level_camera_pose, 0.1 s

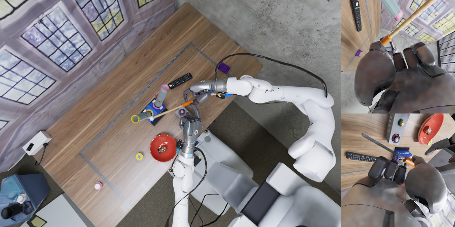R 98 893 212, -38 72 -58, 54 -34 -77, 15, tips -43 -149 233, -43 -174 233, -17 -140 135, 2 -140 134, 18 -144 125. L 92 864 168, -37 42 83, 18 -84 51, 41, tips -63 140 229, -62 191 229, -28 144 137, -6 147 132, 11 152 128. Camera 1123, 0 98 17, 100 0 0
R525723303462572442554466423015t500500500i500500500m500500500r500500500l500500500 L523716292463542583518416551041t500500500i500500500m500500500r500500500l500500500

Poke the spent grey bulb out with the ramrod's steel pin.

R524724302463572441555465424000 L524717292463542583518416551042
